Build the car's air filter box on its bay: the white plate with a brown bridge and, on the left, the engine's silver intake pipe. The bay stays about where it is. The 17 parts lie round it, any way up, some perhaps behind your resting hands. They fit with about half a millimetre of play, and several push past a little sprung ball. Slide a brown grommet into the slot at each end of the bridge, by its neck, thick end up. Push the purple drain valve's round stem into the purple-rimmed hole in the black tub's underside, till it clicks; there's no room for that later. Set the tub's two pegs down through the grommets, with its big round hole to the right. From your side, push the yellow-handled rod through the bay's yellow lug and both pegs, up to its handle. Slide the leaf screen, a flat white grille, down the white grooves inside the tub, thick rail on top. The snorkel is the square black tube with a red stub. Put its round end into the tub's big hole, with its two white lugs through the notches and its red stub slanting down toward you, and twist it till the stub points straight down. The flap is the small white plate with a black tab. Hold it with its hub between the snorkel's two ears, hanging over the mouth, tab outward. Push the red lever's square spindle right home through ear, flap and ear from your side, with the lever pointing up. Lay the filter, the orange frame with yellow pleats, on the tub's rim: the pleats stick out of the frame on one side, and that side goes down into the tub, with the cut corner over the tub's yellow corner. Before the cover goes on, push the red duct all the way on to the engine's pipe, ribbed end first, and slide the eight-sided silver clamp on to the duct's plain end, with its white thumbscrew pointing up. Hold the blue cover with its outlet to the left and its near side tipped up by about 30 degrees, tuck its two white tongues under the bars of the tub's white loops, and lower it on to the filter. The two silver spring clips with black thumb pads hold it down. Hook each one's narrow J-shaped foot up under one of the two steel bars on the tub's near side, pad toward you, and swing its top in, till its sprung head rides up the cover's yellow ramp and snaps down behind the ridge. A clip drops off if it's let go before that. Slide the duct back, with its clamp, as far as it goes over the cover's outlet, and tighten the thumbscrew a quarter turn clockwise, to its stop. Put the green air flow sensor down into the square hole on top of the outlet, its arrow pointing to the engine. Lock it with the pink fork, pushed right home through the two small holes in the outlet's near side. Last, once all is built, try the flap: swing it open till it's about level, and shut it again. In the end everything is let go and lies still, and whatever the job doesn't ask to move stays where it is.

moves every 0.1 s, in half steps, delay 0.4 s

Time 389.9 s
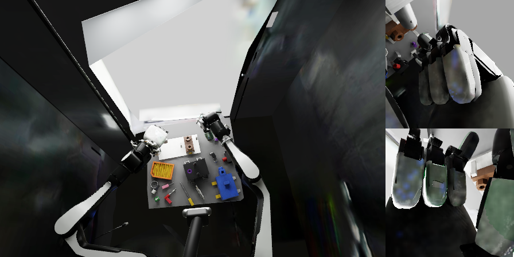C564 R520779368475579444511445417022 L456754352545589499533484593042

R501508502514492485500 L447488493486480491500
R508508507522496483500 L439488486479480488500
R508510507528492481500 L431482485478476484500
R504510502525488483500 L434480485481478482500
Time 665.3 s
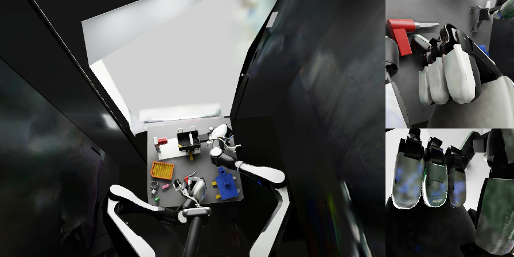C564 R543791369497600501500501400012 L490794315476591534581500559012

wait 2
L500504497
L500504497
L500502497
hold
L500502497
L502502496
L502502496
hold
R500488500498498507492 L498486501499496496492
R500474500496498511492 L495472504496492491492
R501472502494498522492 L498470504491488482492
R505478504493500530492 L502472509491484474492
R508484504490500533492 L506476511489482473492
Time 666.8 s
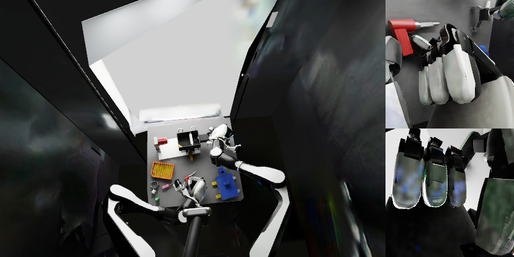C564 R543791369497600500501500400012 L490794315476591534581500559012

R509484506490500533492 L510480510489482473492
R508484507494502535492 L515480516491482472492
R509484508494502535492 L516480521492482473492
R513486508494502532492 L517478522492482473492
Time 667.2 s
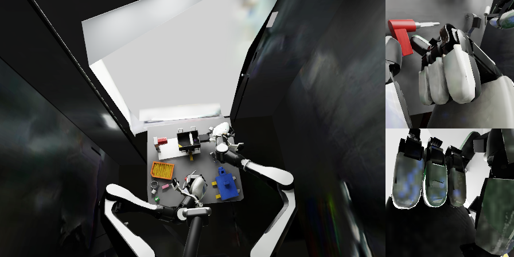C564 R542787369478597494503494400012 L491790315489597523573493568012

R510488507495502534492 L521478522491484472492
R508490507495502534492 L529480518493484470492
R503490508495500534492 L534482519493486470492
R502490506497500532492 L536482521491486472492
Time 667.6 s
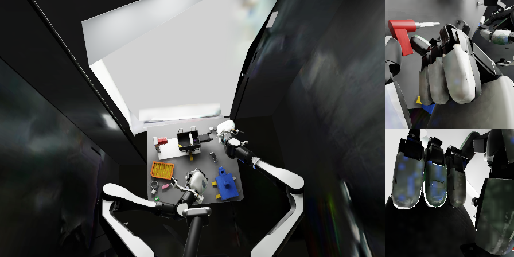C564 R541785370458590489505490401012 L494787316504599515563486576012

R500490507498502534492 L531480524491484472492
R499492508498502534492 L532478526491484472492
R497492510499502536492 L533478527491484472492
R490494507499500536492 L535478529493484470492
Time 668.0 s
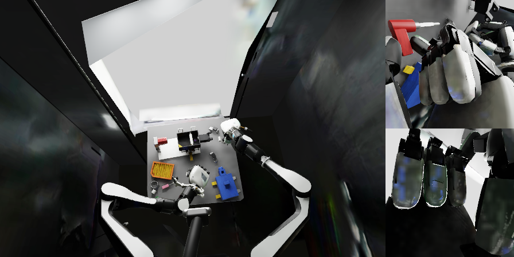C564 R540783371438577486508488401012 L500784319524597509551480584012

R486496505499498536492 L534480532493484470492
R486496505501498534492 L534480532491484472492
R492500506503494530492 L533480533491484472492
R489502506506496531492 L531478534491484472492
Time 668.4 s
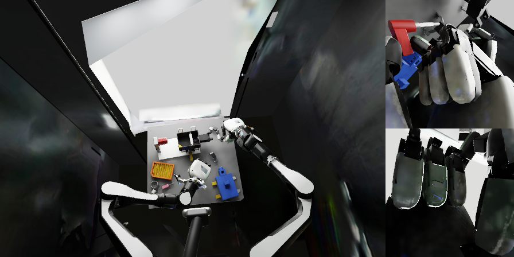C564 R538781372421560485510489401012 L506781323543590505536478591012

R482502503505500534492 L529480535491484472492
R478500501504500535492 L528480537491482472492
R477502500505500534492 L526480538491482472492
R477506500508500534492 L523480538491482472492
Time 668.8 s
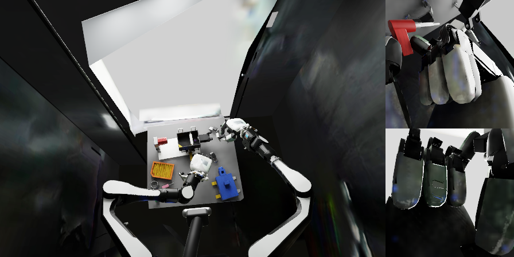C564 R536780373408537485514494401012 L513777329562578505518479596012

R473506498509502536492 L522480539492482473492
R482508496506500521492 L511486524496490485492
R489506496500498507492 L510488523495492486492
R497502500 L508488524494488482492
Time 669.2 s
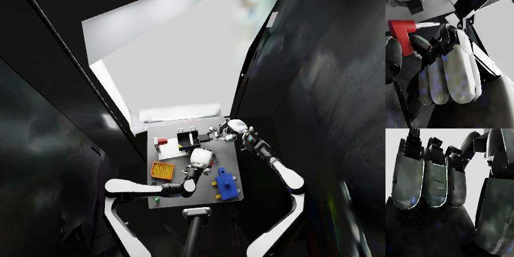C564 R532779374402514487513501401012 L519773336577563508502485599012

R502496503 L506486528495488484492
R501496502 L505488524496490488492
L504490519496492488492
L503492518497492490492
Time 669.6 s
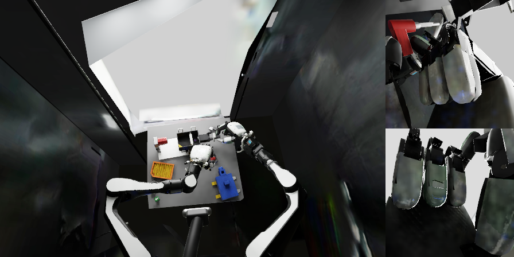C564 R529781373401506487513504401012 L521771340584553511493491599012

L502492516497492490492
L502492516497492490492
L501494512500494493492
L498498507
